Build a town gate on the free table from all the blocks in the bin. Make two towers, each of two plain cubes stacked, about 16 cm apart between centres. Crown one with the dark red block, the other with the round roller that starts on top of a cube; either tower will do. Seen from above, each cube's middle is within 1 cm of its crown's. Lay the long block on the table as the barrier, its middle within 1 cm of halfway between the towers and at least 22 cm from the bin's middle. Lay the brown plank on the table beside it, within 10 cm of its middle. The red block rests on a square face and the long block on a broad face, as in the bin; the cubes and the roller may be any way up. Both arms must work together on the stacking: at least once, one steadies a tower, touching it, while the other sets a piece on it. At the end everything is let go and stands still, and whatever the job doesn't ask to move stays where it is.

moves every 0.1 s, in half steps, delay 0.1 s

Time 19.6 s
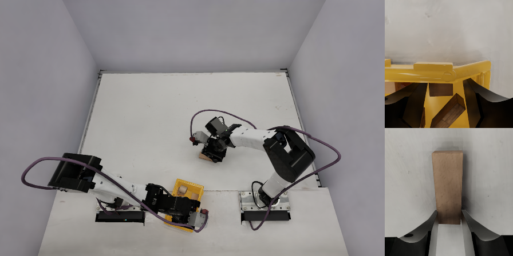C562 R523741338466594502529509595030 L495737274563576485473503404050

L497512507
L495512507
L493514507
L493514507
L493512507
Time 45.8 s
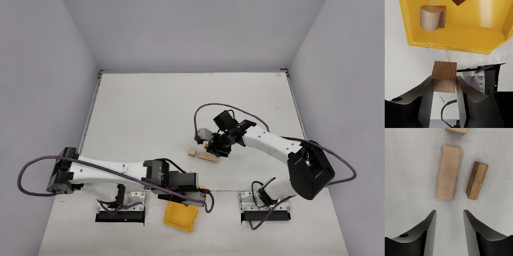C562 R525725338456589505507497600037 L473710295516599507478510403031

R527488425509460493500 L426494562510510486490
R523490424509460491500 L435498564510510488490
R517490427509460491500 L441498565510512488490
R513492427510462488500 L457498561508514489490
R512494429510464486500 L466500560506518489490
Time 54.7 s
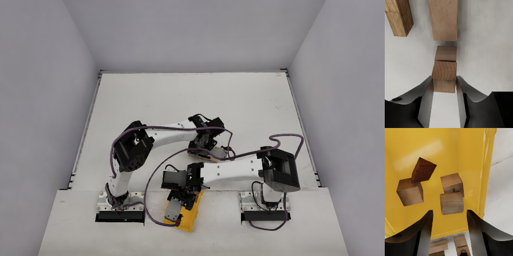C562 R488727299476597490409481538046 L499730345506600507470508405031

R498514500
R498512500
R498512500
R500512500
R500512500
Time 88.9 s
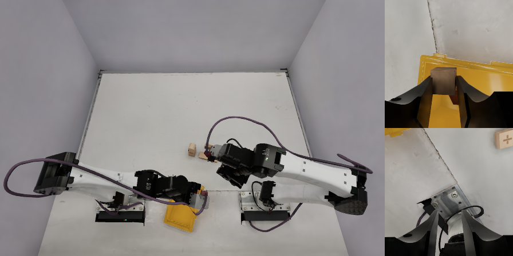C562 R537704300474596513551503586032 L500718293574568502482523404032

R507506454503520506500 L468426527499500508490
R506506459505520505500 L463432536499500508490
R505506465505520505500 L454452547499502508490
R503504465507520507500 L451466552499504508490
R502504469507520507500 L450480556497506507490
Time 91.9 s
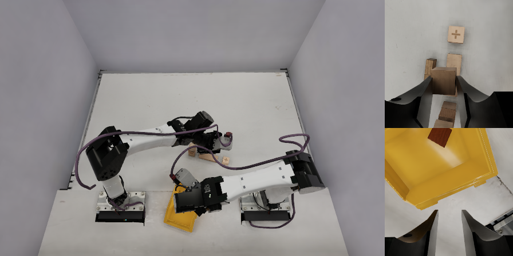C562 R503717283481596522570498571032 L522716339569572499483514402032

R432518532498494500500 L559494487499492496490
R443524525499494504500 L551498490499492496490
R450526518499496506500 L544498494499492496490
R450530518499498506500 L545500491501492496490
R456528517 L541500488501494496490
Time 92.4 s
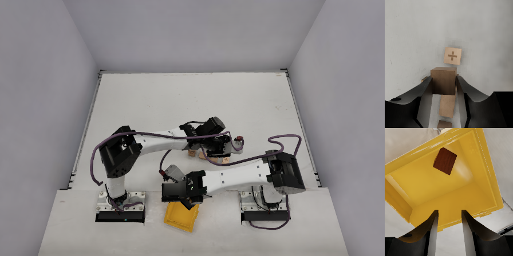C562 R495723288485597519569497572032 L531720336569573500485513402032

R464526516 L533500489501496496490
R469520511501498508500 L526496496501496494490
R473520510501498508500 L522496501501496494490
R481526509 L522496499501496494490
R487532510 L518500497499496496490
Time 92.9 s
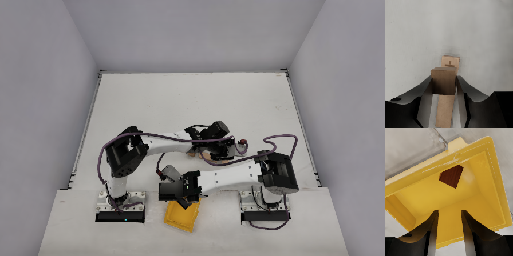C562 R492727288482597519569498573032 L534723335569573500486514402032

R487532510 L518502495
R487530510 L515504494
R487524510 L513500492
R489518510 L513496492
R489514510 L511492492
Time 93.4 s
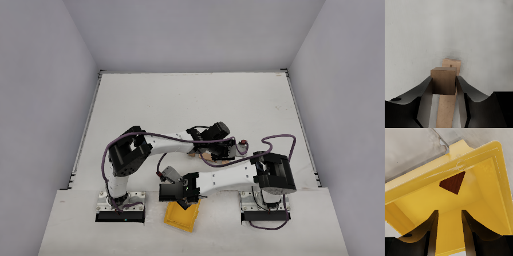C562 R491730288482597519568498573032 L535725335569572500486514402032

R491512509 L509494493
R491512509 L507494493
R494512511 L507494493
R493510509 L507494493
R495506507 L505496495
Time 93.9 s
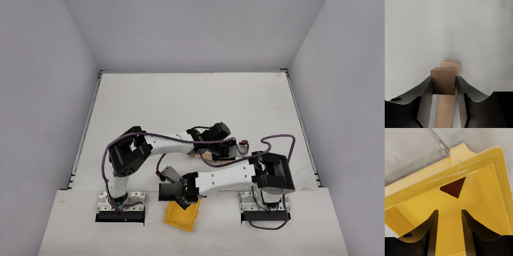C562 R491731289482597519569498573032 L536725335569572501487514402032

R496502503 L504496499
L503494504
L503496504
L503496504
L502496502
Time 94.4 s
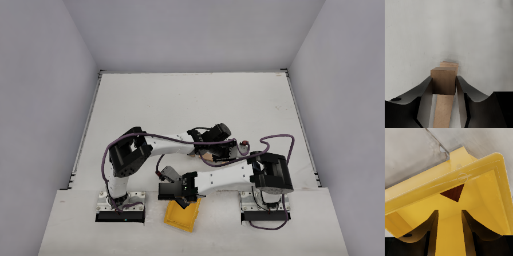C562 R490732290482596519568498573032 L536725334570572501487513402032

L502496502
L502496502
L502496502
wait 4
L496504503498508500490
L495506505498516500490
L496512501496526503490
L495518497495532505490
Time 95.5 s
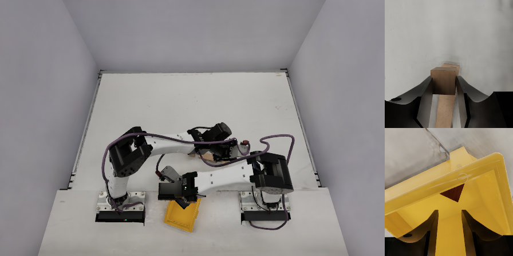C562 R490732290482596519568498573032 L537724335571571500485514402032

L491526493495526505490
L488530488495520505490
L485530484495514505490
L485530484495510505490
L486532486495508505490
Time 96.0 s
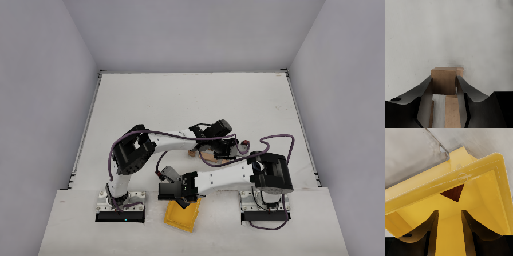C562 R490732290482596519568498573032 L539725336571571493477514404032

L486536488495508505490
L486536488495508505490
L486536488495508505490
L484532488495506505490
L484526488496506503490
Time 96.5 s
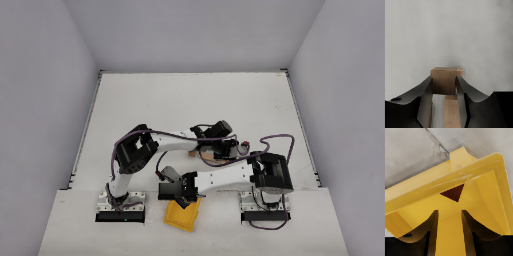C562 R490732290482596519568498573032 L539728336570571492476513404032

L484524488496506503490
L484522488494506503490
L486518488494506503490
L486518488494506503490
L486518490496506503490
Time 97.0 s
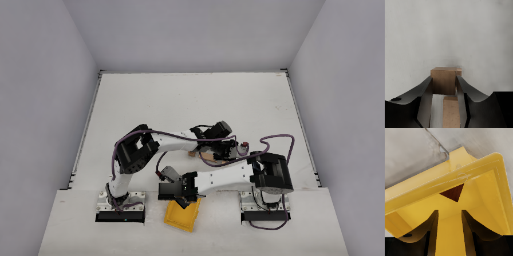C562 R490732290482596519568498573032 L538729335570571491475513404032

L489514494
L493506497
hold
hold
hold
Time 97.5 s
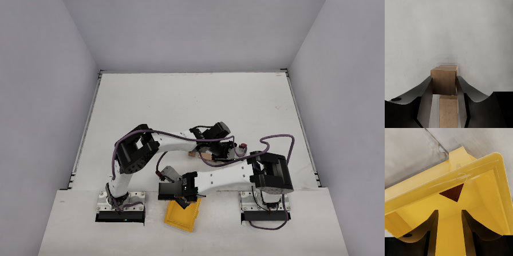C562 R490732290482596519568498573032 L537731334569572489473512405032

L500502500500500502516
L498502500500498502516
L500502500500498502514
hold
hold
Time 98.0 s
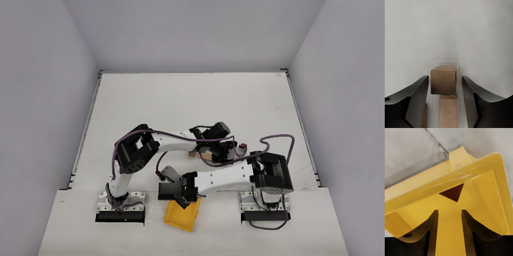C562 R490732290482596519568498573032 L537731334569572489472512405047

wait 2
L498484498
L496466501
L493436507500496502500
L494404513502492498500
L498390516503492493500
L486392539508480485510
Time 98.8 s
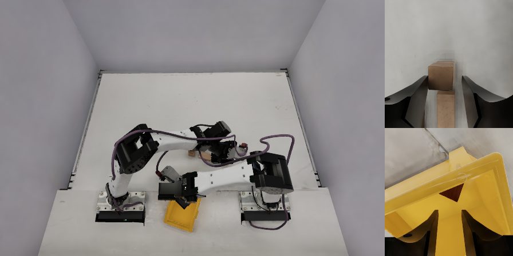C562 R490732290482596519568498573032 L536729334566574488472509404047

L470404559509468480510
L455428578509456478508
L448446587509450476500
L452452588512448472500
L454448586514446470500
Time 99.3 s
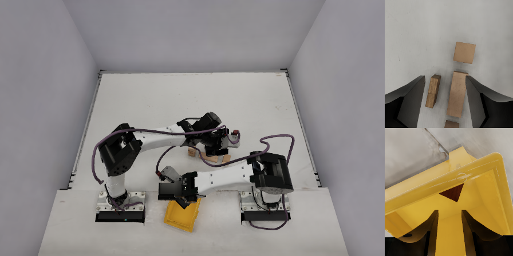C562 R490732290482596519568498573032 L527720343572570503491513401056

R500490500502504500500 L452440582515446465500
R502480500502506500500 L450430582519448463500
R502470500502508500500 L445428577519448463500
R500466500502510502500 L442428573519450465500
R500470502505516503500 L437430566519452465500
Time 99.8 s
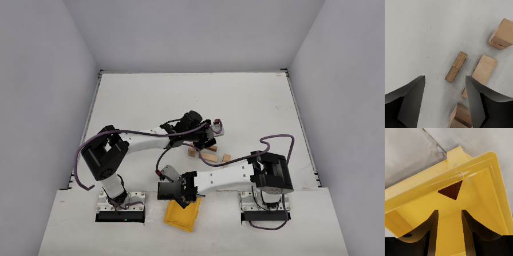C562 R490730290483596520570497572032 L514719354574562527522516404056

R498476502505522505500 L432432561519452467500
R498480502505526507495 L427434555517452467500
R496480501505528509495 L425434552518454469500
R494482501506528511500 L422434546520454469500
R492482501508528511500 L419436540520452469500
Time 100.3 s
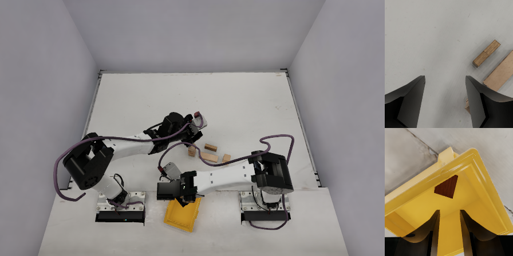C562 R491729291486596525578495563028 L499716361570552549548517414056

R492484503508528511500 L416438533520452469500
R492486503508528511500 L415440529519450467500
R492488503508530511500 L412440521519448467500
R492492503508530511500 L411442513519446467500
R494494503507530509500 L413442503517446467500
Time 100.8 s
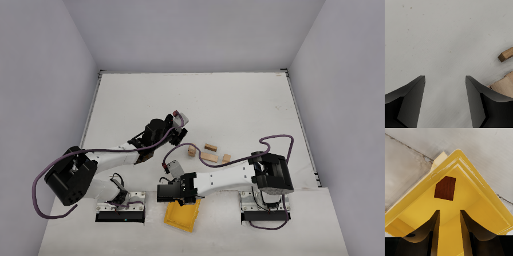C562 R490729292487594531587496549028 L482713362559541569571515431056

R494496503507528509500 L417444496517446467500
R496496503505522507500 L439452501516458473500
R496502503505516505500 L445462498513462476500
R496504501505514503500 L451470499511466480500
R498508500505512503500 L452476493509468480500
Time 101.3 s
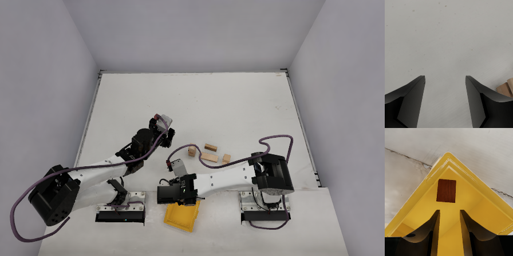C562 R489729293487593535593499537028 L469708360545530584587510451056

R498510500505510503500 L458474492511470482500
R498508498502506502500 L469476497510476484500
R500510500502506502500 L473484498508480487500
R500512500502506502500 L476486500508482487500
R500514500504508501500 L476486500508484487500
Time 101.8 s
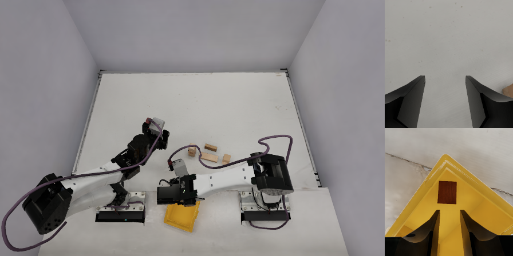C562 R488729293487592537594500533028 L463708358535526590592506462056

R500516500504508501500 L480484499510484486500
R502516500504508499500 L482480499510484484500
R502516500504506501500 L482482499510484484500
R502514500 L486480500510486486500
R502512500 L490478503510490488500
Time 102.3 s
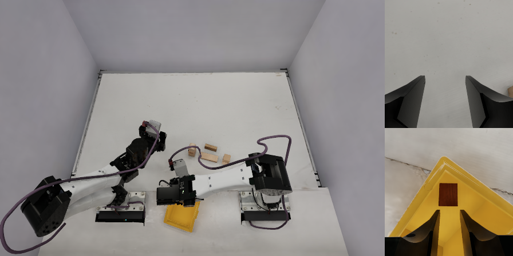C562 R488730293488592538596501530028 L460710357530525592595504468056

R506512499 L495476505508492489500
R508512499 L497476505509494491500
R508512499 L497478505507494491500
R510512499 L497478505507494491500
R510510499 L499480504507496491500
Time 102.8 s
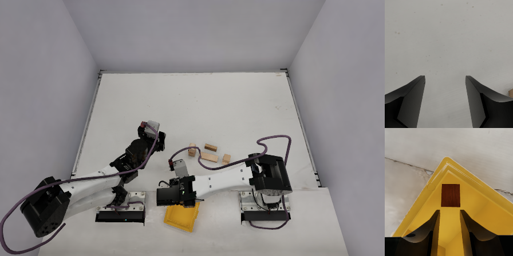C562 R487730293487591539596502529028 L459709357528523593596503471056

R506508501 L500486502505498493500
L500494502
hold
hold
hold
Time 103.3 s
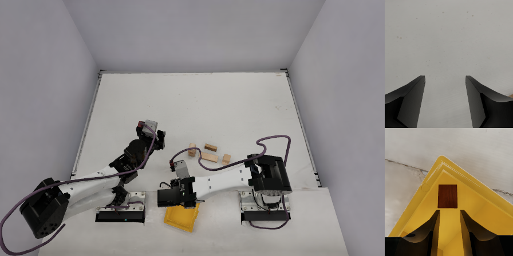C562 R488731293488591539596501529028 L459706358527519594596500472056

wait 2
R498504500496502499500
R496510501493504497500
R494510501493504497500
R493512497494504499500
R490508498494502501500
R489502496492502503500
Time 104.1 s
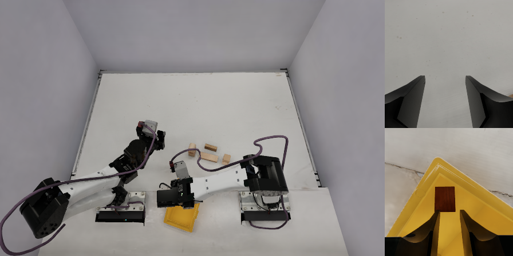C562 R489734293491591540596498528028 L459707357527519594596500472056

R489500496492502503500
R491496497492502503500
R493496495494502503500
R493496495494502501500
R493496495494502501500
R493496495494502501500
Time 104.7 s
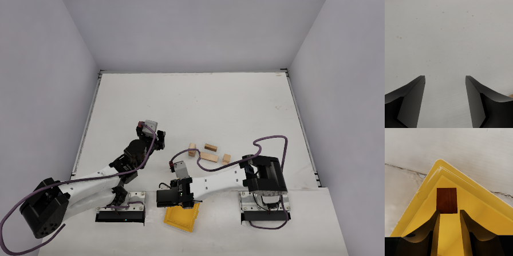C562 R488735293490591539596498528028 L459707357527519594596500472057

R493496497
R493494497
R494494499
R496494499
hold
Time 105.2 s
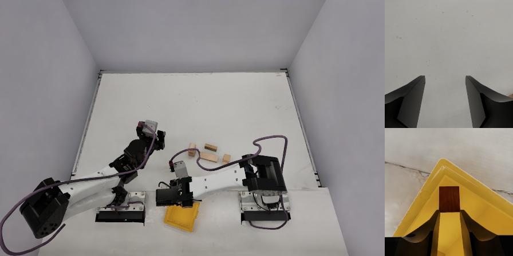C562 R487734293490592537596500527028 L459707357527519594596500472057

hold
hold
hold
R502500502505498507510
R502500502509498517510
R505500503508498515508
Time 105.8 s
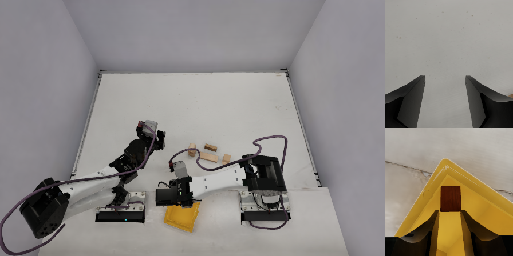C562 R487734293489592537596500527033 L459707357527519594596500472057

R505496505508500513500
R493488505508500513500
R493490505508500511500
R499498504507498509500
R501504504507498507500
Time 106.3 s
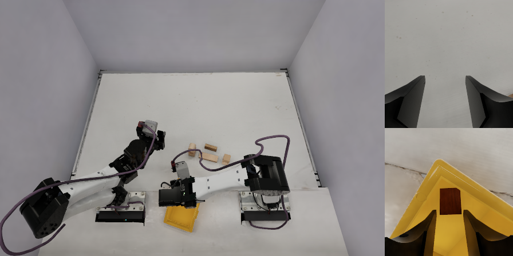C562 R488735293486592538596503526037 L459707357527519594596500472057

R502504502507498505500
R498508502505498505500
R500512502
R503512504
R505514503
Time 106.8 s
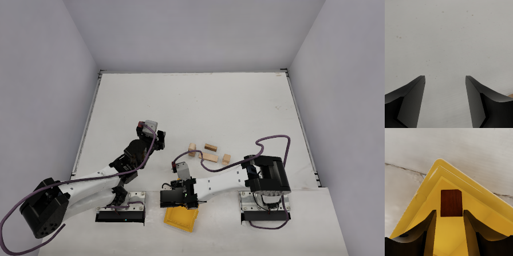C562 R487737293484591539596505527037 L459707357527519594596500472057

R503516504
R505514503
R507512503
R507512503
R509512503
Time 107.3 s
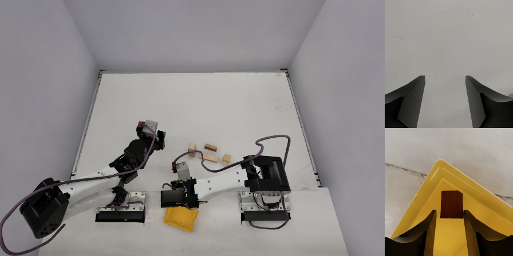C562 R487737293483591539596507527037 L459707357527519594596500472057

R509512503
R509512505
R507510503
R502506502
hold
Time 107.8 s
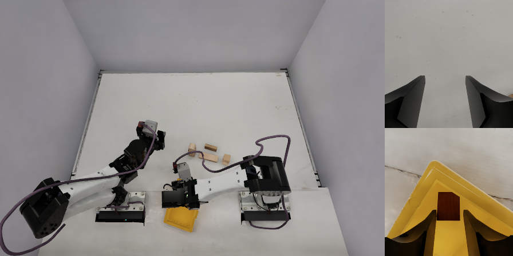C562 R488738293483590540596506527037 L459707357527519594596500472057

hold
R502504502
R504502501
hold
hold
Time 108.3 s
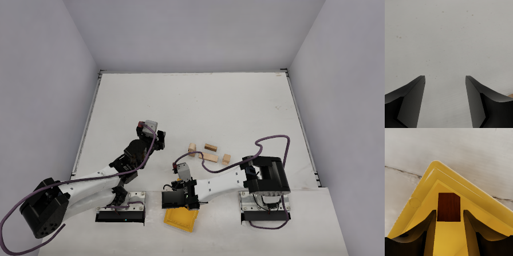C562 R488739293483590540596506527037 L459707357527519594596500472057

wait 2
R502500500500500498479
R502500500500500498479
R500500500500500498484
R500500500500500498487
R500500500500500498487
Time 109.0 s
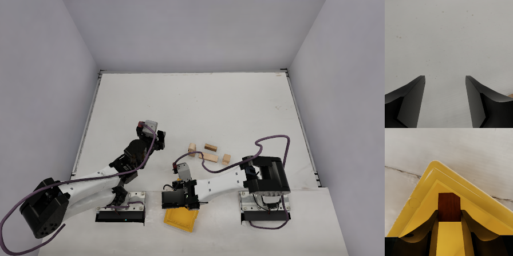C562 R488739293483590540596506527030 L459707357527519594596500472057

R500498500500500498487
R502480500
R502462500
R500432500
R492404499
R488400500499500506490
R492390499499500508490 L500490498
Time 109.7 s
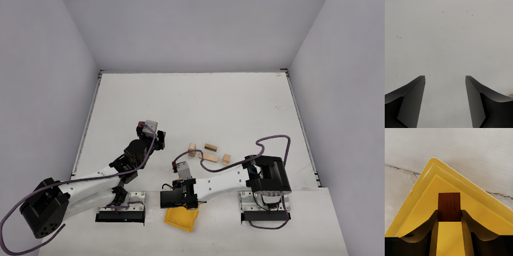C562 R489733293487590541596502527030 L459707357527519594596500472057

R500390500499502506490 L502480498498500502500
R506404499 L502476498
R525404502495506505490 L512456488
R543408506492512503490 L525442476
R541426506492512503490 L523450476
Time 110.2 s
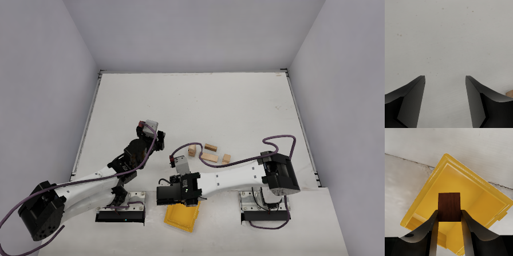C562 R489718293486590541596503527030 L460706356528522593595502470057

R553442504489516506490 L522466470502494498500
R565464502485520506490 L519488465500490500500
R582480506483524507490 L530496455500488498500
R595492510482526503490 L537498450503488495500
R592498519482526503490 L540500456503484493500
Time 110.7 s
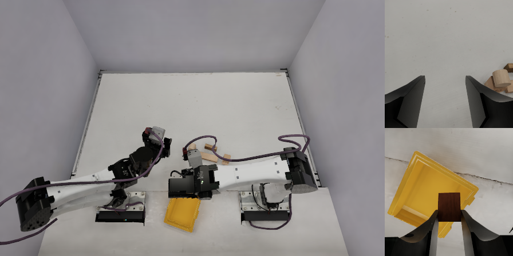C562 R501711296489592539598504520030 L468703346533522592594503465057

R584502524482526503490 L542500457505482493500
R579506531482524503490 L551496462506482487500
R574506533482522505490 L560488467508482483500
R570506538482518505490 L564488470507482481500
R567506541482514505490 L571488471507482479500
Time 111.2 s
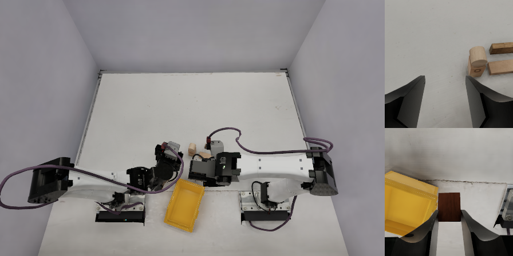C562 R517711304495594534600504502030 L479711335532525591593509465057

R561506541482510505490 L573488473507484479500
R555508542484508502490 L575492475505484481500
R547508544484506504490 L575498477505486481500
R539508547484506504490 L578500478504488483500
R532508552485508506490 L576506479504488487500
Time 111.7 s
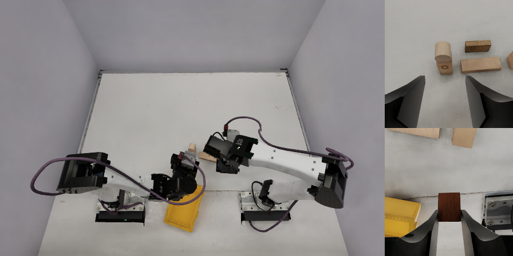C562 R530713316502596527599502488030 L494715328530523592594506467057

R523508559485508508490 L578506482504490489500
R514510567485508508490 L579508484505490491500
R503508576487508510490 L577512488505490495500
R493510574492506513490 L578512496505490495500
R484512571496506515490 L579510502505490495500
